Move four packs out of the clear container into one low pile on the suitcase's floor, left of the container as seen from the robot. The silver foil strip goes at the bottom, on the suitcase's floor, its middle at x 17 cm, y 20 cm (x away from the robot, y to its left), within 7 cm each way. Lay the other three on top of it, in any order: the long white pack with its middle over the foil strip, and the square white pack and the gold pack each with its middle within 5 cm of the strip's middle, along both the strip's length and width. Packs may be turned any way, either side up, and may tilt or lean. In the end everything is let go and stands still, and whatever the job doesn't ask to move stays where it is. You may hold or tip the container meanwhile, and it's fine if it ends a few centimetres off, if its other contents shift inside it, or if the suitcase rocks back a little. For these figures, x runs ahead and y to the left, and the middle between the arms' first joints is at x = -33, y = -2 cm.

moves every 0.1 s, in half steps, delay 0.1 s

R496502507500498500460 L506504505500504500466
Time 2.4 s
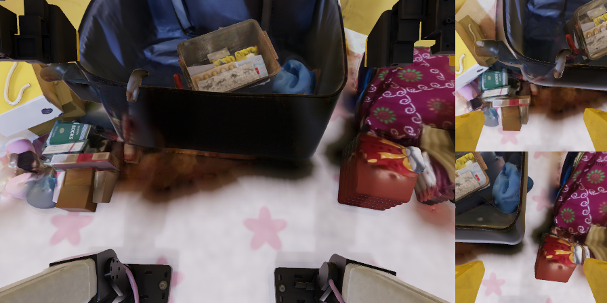C564 R560555310503589546600499496094 L434550314499586551600502500095

R492506517499494501460 L513506509500508503466
R483512539500488503467 L529514522499518504480
R474518558499482504488 L542520534500528506500
R462520579502476507494 L554528550502538510500
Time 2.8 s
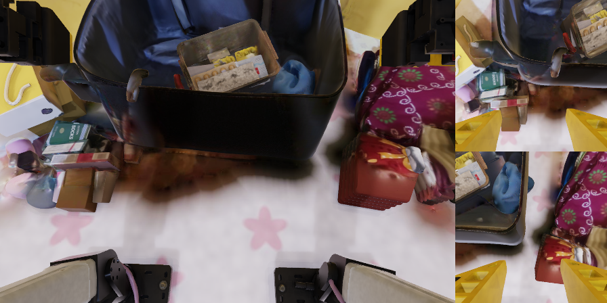C564 R560556313502590545600499497048 L437551314501587550600502495061

R455518592503470508500 L562534560503544511500
R451516599506468508500 L567534566505550513500
R448514602507466510500 L569532570508552512500
R447514601507466510500 L570532571508554512500
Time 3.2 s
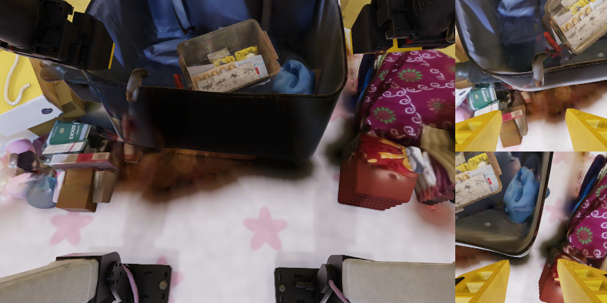C564 R554562326493590542599503510045 L447557321508588547596506474061

R448514599507464510500 L575532570508554512500
R447516598506464511500 L579532568506556511500
R445518597506464511500 L579530568507556510500
R444520593503464511500 L579524568509556508500
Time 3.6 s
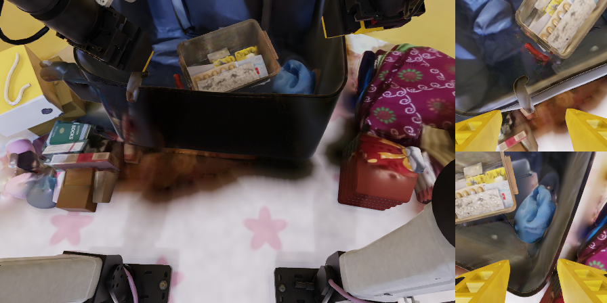C564 R548567342483589541596507525045 L458565330514589542586511449061

R442524588503464511500 L580516569512558508500
R443534576502468510500 L583512569513558507500
R444546560497472509500 L586514569510558507500
R446562540496480507500 L583522569507556504500
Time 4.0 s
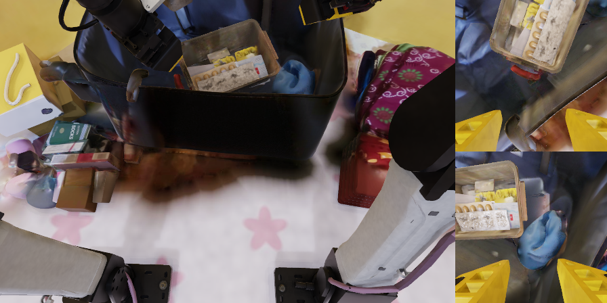C564 R541572357473588540591510539045 L470571340520590538568515429061

R449570534497484506500 L582530568503554503500
R451580526499490504500 L575546567494546497500
R453588527500492503500 L570558565486538492500
R457588528 L559574557477526487500
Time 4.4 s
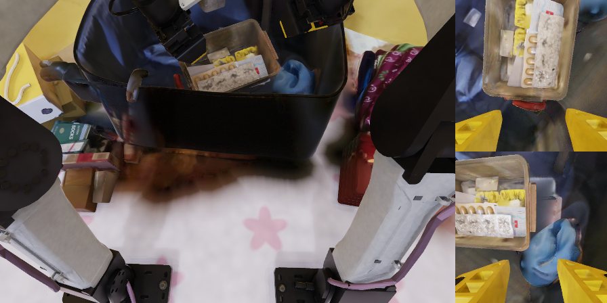C564 R535583362470589535588512545045 L481577352526591532550516415061

R463576528 L551586548468518484500
R473556526 L541582527467512483500
R481544523 L532572516470508483500
R488528516 L523548496477506487500
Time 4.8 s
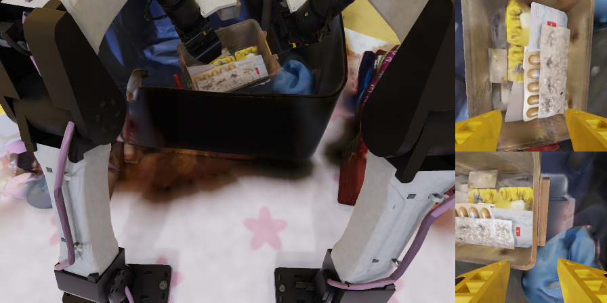C564 R529593364468588535587512547045 L488591362533593518544502410061

R492522509 L514528494484504488500
R493518502 L508510494490504490500
R493518499494502500500 L506504497494502492500
R494518497493500502500 L504504498494502495500
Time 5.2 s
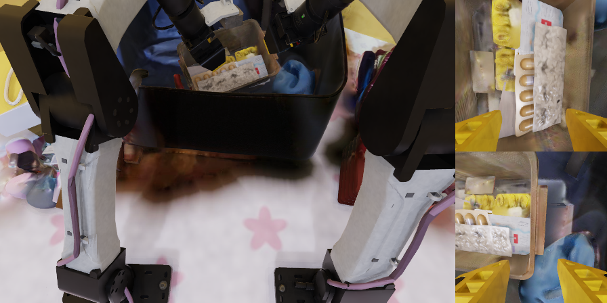C564 R529594366469587538587511547045 L490596362536592512543495410061

R493518496493500502500 L503508497494502495500
R494518497493500502500 L503506497494502495500
R493516496494500500500 L503508497494502495500
R493516496494500500500 L503508497494502495500
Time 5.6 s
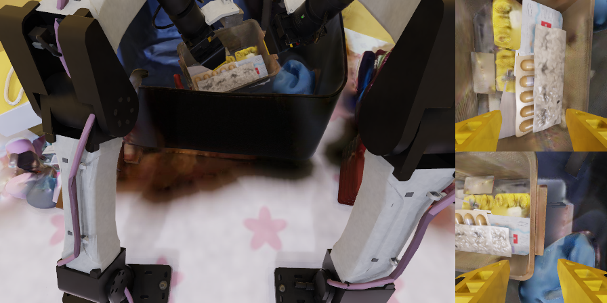C564 R529595366469587537588511547045 L490596362537592512542495410061

R493516496494500500500 L503508497494502495500
R493516496494500500500 L503508497494502495500
R494514497494500500500 L501508496494502495500
R493516496494500500500 L500506497496502496500
R496514496 L500504497
R496512496
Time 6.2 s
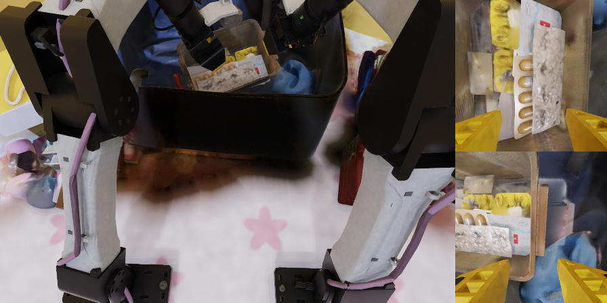C564 R529595366469587537588511547045 L490596362538592510542492410061

R497512497
R497512497
R497510497
R497510497
R497510497
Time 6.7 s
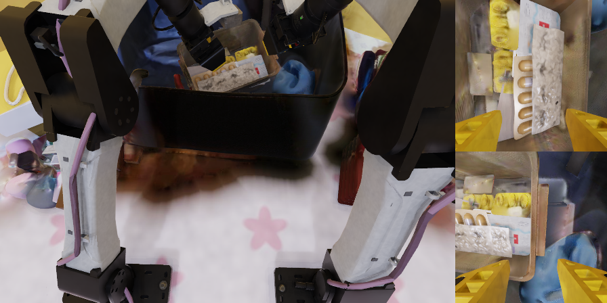C564 R529595366469587537588511547045 L490596362539592510542492409061

R497510497
R497510497
R497510497
R497504497
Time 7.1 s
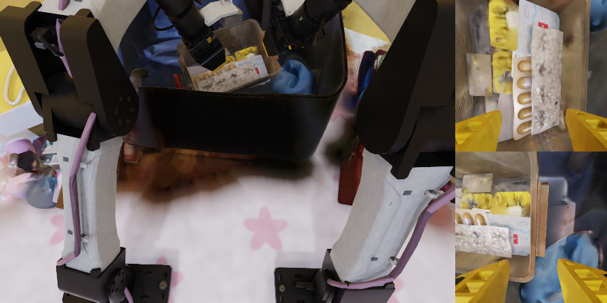C564 R529596366469588536588512547045 L491596362539591510541492409061

hold
hold
hold
R499500499500500500492 L501506501
R499504499500500500492 L501508501
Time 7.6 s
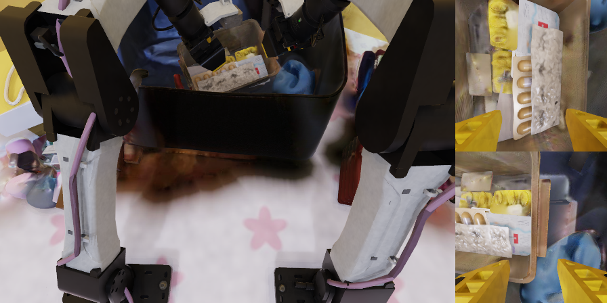C564 R528597366469588535588512547044 L490596361539591510541492409061

R499510499500502500493 L501514501
R498516496 L500518503
R498518496 L502516504501502501500
R499516499500502500500 L503512508
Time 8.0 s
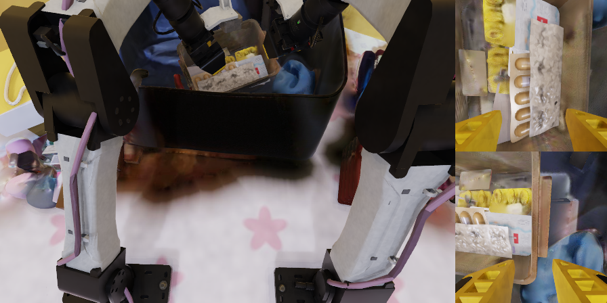C564 R528599366469589535588513546036 L490599361539592507541490410061

R499512501 L503512511506502500500
R499510504503504500500 L503514511
R499516501 L503516508
R499516501 L505516510
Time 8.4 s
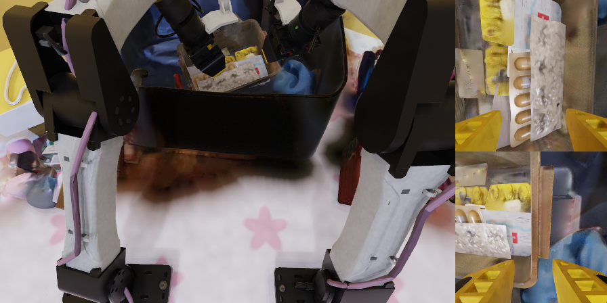C564 R528601365469589534588513545036 L490601361539592507541490409061

R499514501500502500500 L503516508
R499514501 L503514511506502500500
R499514501501504499500 L503514511506504500500
R499516501 L503512511506504500500
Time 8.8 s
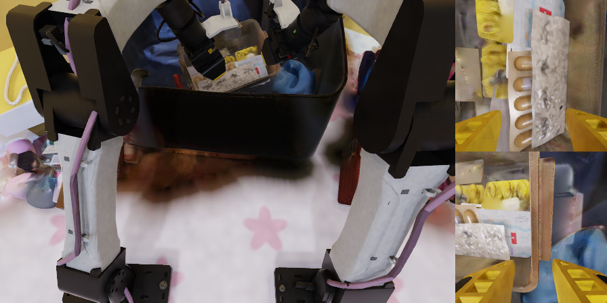C564 R528603365470589534589513544036 L490603361539592507540490409061

R499518499500502500492 L503516508
R499512501501502501492 L503520506
R500510503501502501484 L503520506
R501508501501502501484 L502518507
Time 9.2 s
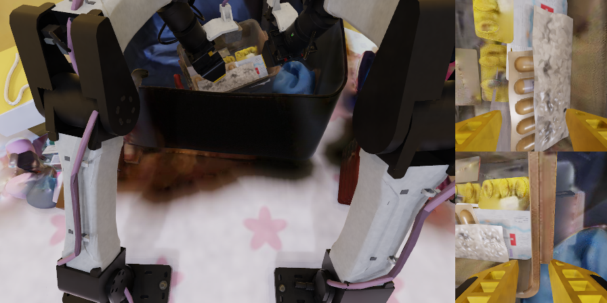C564 R527605365470589534589513543026 L490606361539592507539490409061

R500506500500500500490 L503516508
R500508500 L503514508
R500506500 L503512508
R501506499 L503512508506500500500
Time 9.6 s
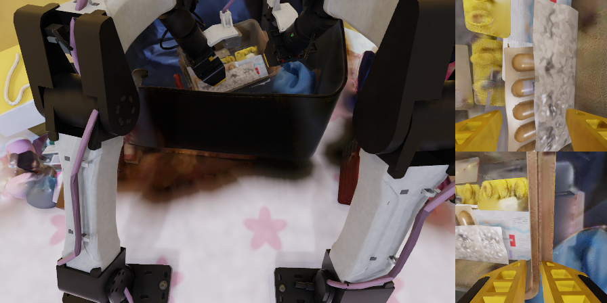C564 R527605365470589535590513542013 L490609361539592506539490409061

R501506499 L503512508
R501506499 L502514507
R500500500 L500500500500500500500
hold
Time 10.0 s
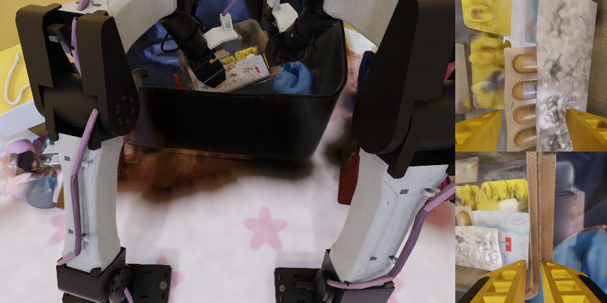C564 R527605365470589535590513542013 L491610361539592507539490409061

hold
hold
R500500500500500500495 L501500499500500500494
R500500500500500500495 L503500494499502499494
R501500501500500500492 L505500488494502497500
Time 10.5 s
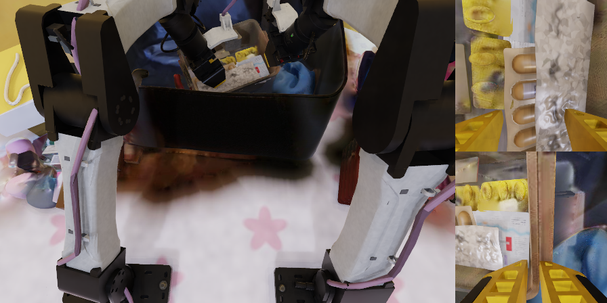C564 R527605365471589535590513542009 L491610361540592506539489409057

R499500501500500500494 L508498483493504496500
R499500501 L509496478491504492500
R499502501 L512494478490504490500
L515486475488504486500
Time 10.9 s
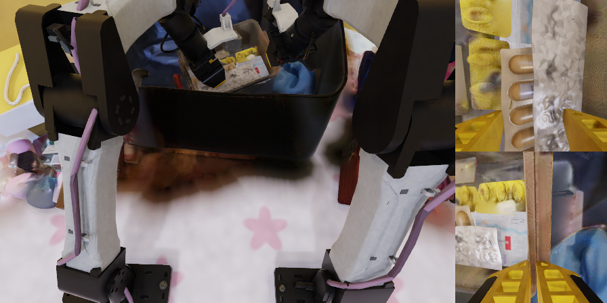C564 R528605365471589535590513542004 L491610361541591505538488408055

L516478474487504485500
L519470471484502482500
L519466468484502482500
L520466467482502484500
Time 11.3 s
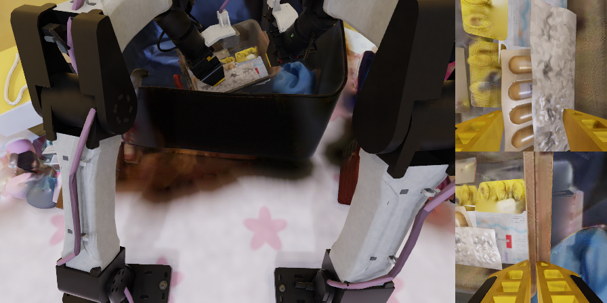C564 R528605365471589535590512542004 L491608360545589503537484409055

L520468464483502486500
L520466461483502492500
L520472461484502496500
L519476465489502503492
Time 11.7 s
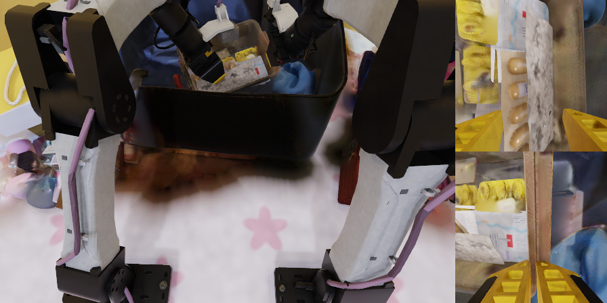C564 R528605365471589535590512542004 L492604357549587498537477410055

L522480471493504507492
L520488478498504511484
L515494487502502515484
L508508494505502521484
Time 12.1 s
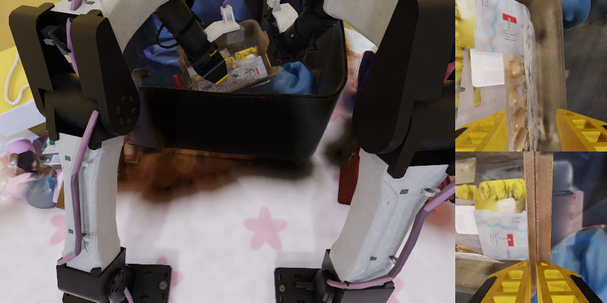C564 R528605365471589535590512542004 L494603354547588494534475409039

L506516500506500522492
L503524503508500524500
L503530506508498521500
L502534504506498520500
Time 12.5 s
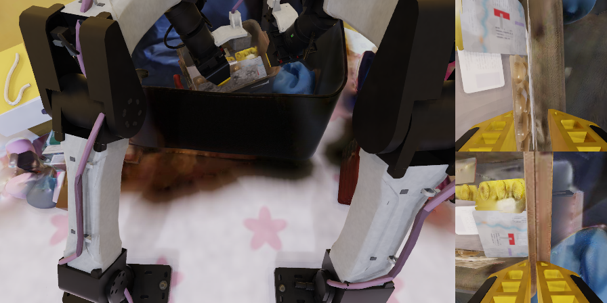C564 R528605365471589535590512542004 L495605353539592494534479408027

L500530506506498517500
L502520507506498511500
L502514507506498508500
L502512504504496507492
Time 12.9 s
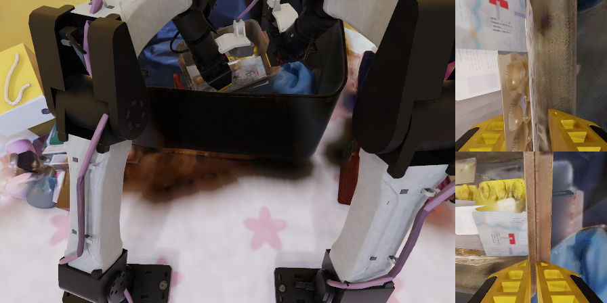C564 R528605365471589535590513542004 L495609353534594495535483408027

L503508503503496506492
L503504503503498506486
L504500501502498504488
L503492503503498506490
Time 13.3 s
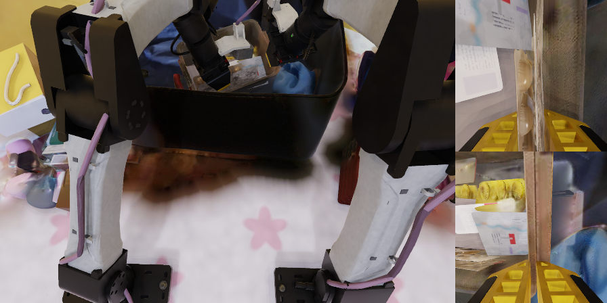C564 R528605365471589535590513542004 L495610353533594496535483408014

L502484504506498505491
L500464508510498510495
L498446511513498512495
L489422512520498513495
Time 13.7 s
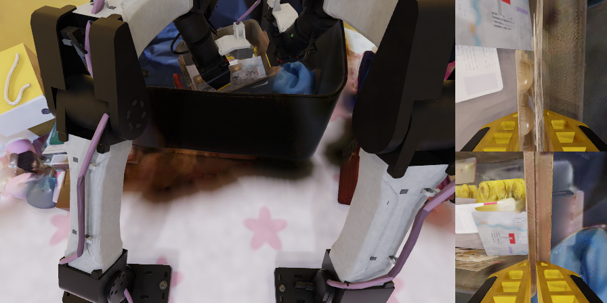C564 R527605365471589535590513542004 L495609353532595497535485408014

L481414509523498513490
L466408504529498513490
L459384506539498509490
L458376504543500507490
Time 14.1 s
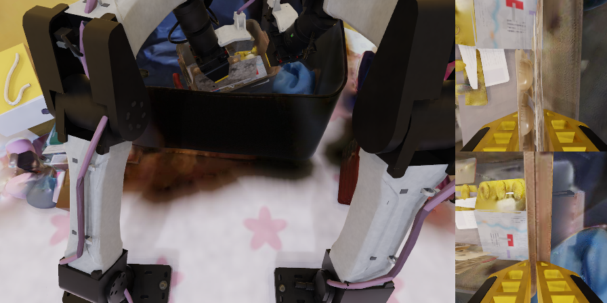C564 R527605365470589534590514542004 L493603355527596503536493407014

L456382506544500506490
R506502500 L454402512538500506490
R507502501 L452424513533498506490
R507502501 L454436514529496507490
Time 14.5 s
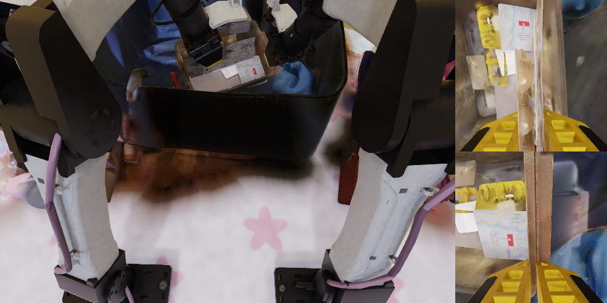C564 R526605365468589534589516542004 L489589354528595517534507406014

R507502501 L468440514528498505490
R507502501 L483440512527500503490
R507502501 L488440510527500500490
R507502501 L486440512527498500490
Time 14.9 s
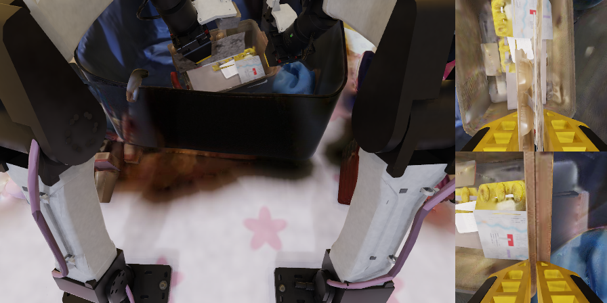C564 R526605365468589534589516542004 L485586354525594523534513407014

R507502501 L485442510524498501490
R507500501 L483440512526498502490
R506500500 L483438512527498500490
R506502500 L485442510524498501490
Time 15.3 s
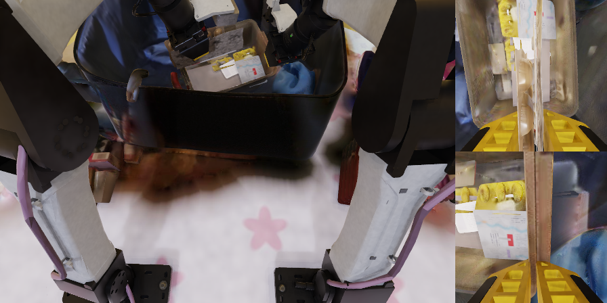C564 R526605365468589534589516542004 L484584355525593526534517407014

R506500500 L488446510521498501490
R506502500 L490452510520498499490
R506502500 L493456510518498501490
R506500500 L493456510517498499490
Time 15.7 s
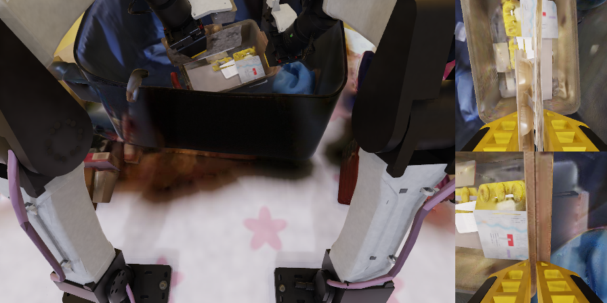C564 R526605365469589534589515542004 L483583355525593528533519408014

R506500500 L495456509517498499490
R506502500 L493456507517498499490
R506502500 L495456509517498499490
R506502500 L495456509517498499490
R506500500 L495456509517498499490
R506500500 L495456509517498499490
R506502500 L495456509517498499490
R506502500 L493458507517498499490
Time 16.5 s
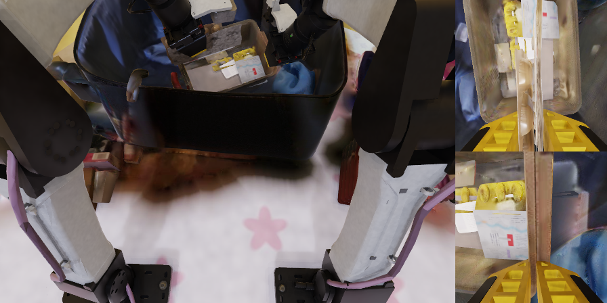C564 R526605365469589534589515542004 L483582355525592530533521408014

R506500500 L495470506511498500490
R506500500 L496486504506498500490
R506502500 L497504503
R506500500 L499506504
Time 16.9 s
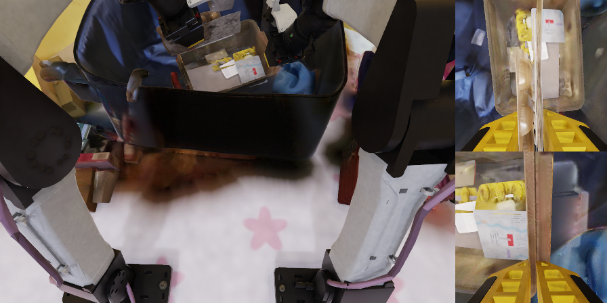C564 R526605365469589534589515542004 L482576355526590536534526410014

R506500500 L500508503
R506502500 L500506503
R506500500 L500506503
R506502500 L500508503
R506500500 L500508503
R506500500 L500508503
R506502500 L500508503
R506502500 L500508503
R506500500 L500508503
R506500500 L499508501
R506502500 L500506500
R506500500 L500506500
R506502500 L500506500
R506502500 L500506500
R506502500 L493506502499496501490
R506500500 L487504505500492500490
R506500500 L469502510501482501490
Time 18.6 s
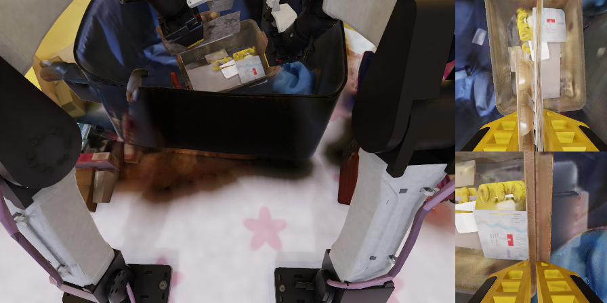C564 R526605365469589534589515542004 L482576356525590536534527410014

R506500500 L455498513503472500490
R506500500 L437490518506460500490
R506500500 L427482522508452500490
R506500500 L422476525511448500490
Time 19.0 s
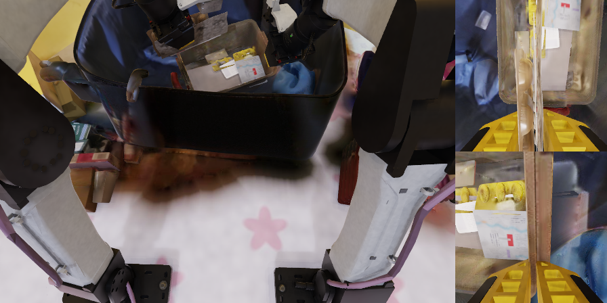C564 R526605365469589534589515542004 L475578358519590539545527415014

R506500500 L419476526511444500490
R506502500 L416486526510444501490
R506500500 L413496526507444501490
R506500500 L409514527503444500490
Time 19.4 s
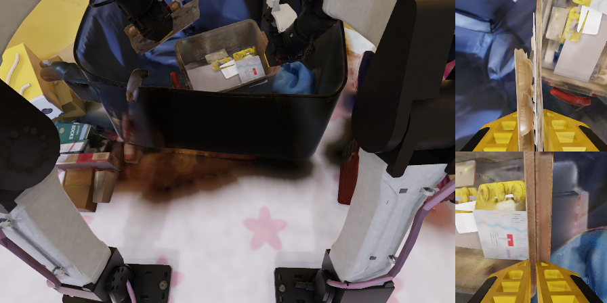C564 R526605365469589534589515542004 L462576361507589546564531430014

R506500500 L405528529500444500490
R506502500 L412558530493450502490
R506502500 L420586530489454503490
R506500500 L440614529483464503490
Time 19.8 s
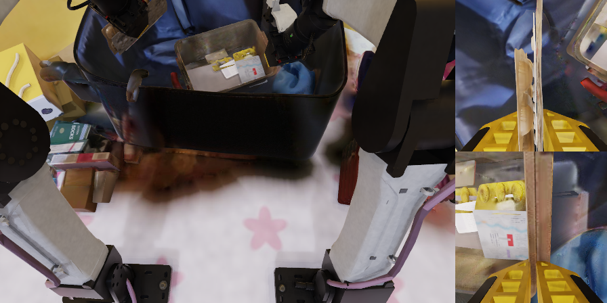C564 R526605365469589534589515542004 L448578365495588547579532449014

R506500500 L457626526483472503490
R506500500 L474630522485480505490
R506500500 L484630520487486505490
R506500500 L489618517489488506490
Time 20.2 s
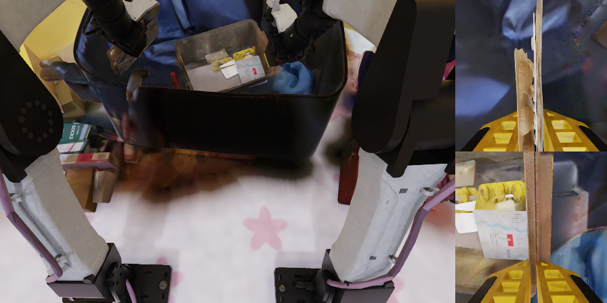C564 R526605365469589534589515542004 L441595367488592538585530456014

R506500500 L492608517492490506490
R506500500 L493582516495492506490
R506500500 L496564513496494504490
R506500500 L497544509497494503490
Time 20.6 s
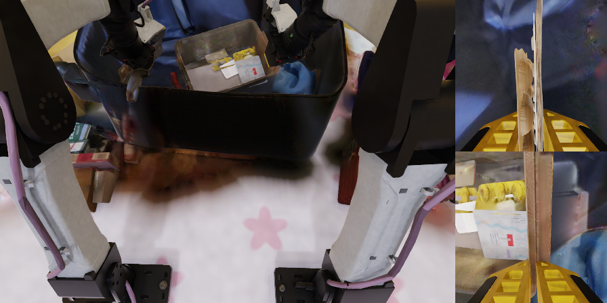C564 R526605365469589534589515542004 L440608369484593534585530457014

R506500500 L497534506
R506500500 L499530501496496502490
R506500500 L501532499496496502490
R506500500 L500532497493496502490
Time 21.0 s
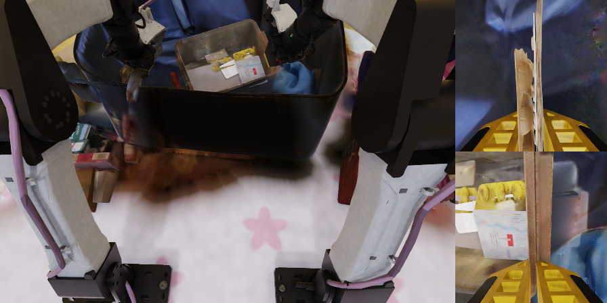C564 R526605365469589534589515542004 L440609370484592535585531458014

R506500500 L501532496493496502490
R506500500 L500528497493496502490
R506500500 L500528497493496502490
R506500500 L501528496493496502490
R506500500 L501530496493496502490
R506500500 L501528496493496502490
R506502500 L501528496493496502490
R506502500 L501528496493498502490
R506500500 L500528497493498502490
R506500500 L501530496493498502490
R506500500 L503528497493498502490
R506500500 L503528497493498502490
R506500500 L503528497493498502490
R506500500 L500528497493498502490
R506500500 L501528496493498502490
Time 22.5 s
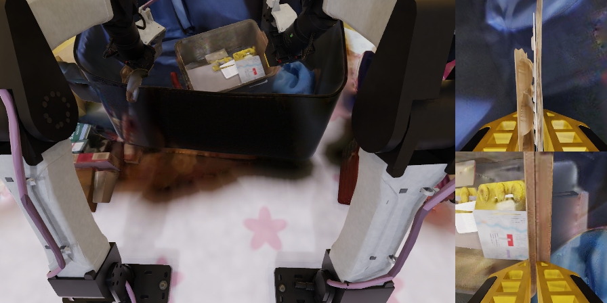C564 R526605365469589534589515542004 L439610370483592535585531458014

R506500500 L500526497494496500490
R506500500 L501520499
R506500500 L500518497
R506502500 L501518499
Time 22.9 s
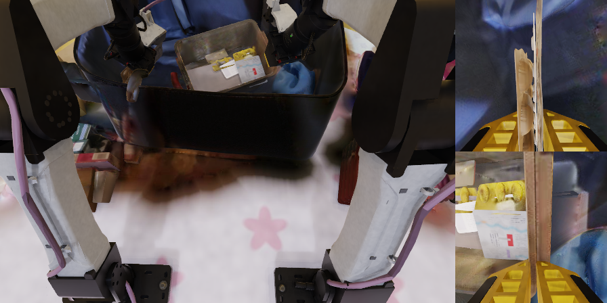C564 R526605365469589534589515542004 L439611370483592534585531458014

R506500500 L501518499
R506500500 L501522499
R506500500 L500526497
R506500500 L500532497
R506500500 L501538496
R506500500 L501540496
R506500500 L503540497
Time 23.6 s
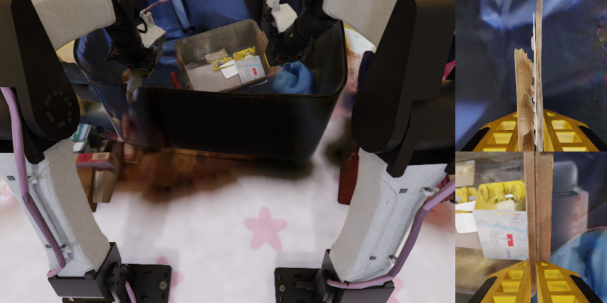C564 R526605365469589534589515542004 L439612370483592534586531459014

R506502500 L501540499
R506500500 L501538499
R506502500 L501538499
R506500500 L501538499
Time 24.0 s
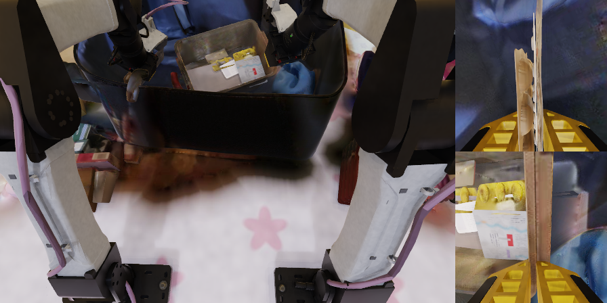C564 R526605365469589534589515542004 L439615370483592534586531459014

R506500500 L500538497
R506500500 L500540497
R506502500 L501540496
R506500500 L503538497
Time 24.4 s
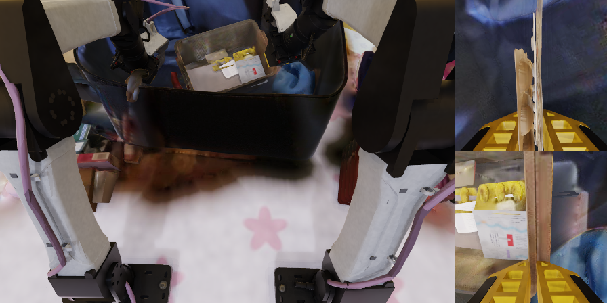C564 R526605365469589534589515542004 L439618370483592534586531459014

R506500500 L501538496
R506500500 L500538497
R506500500 L500538497
R506500500 L503544494
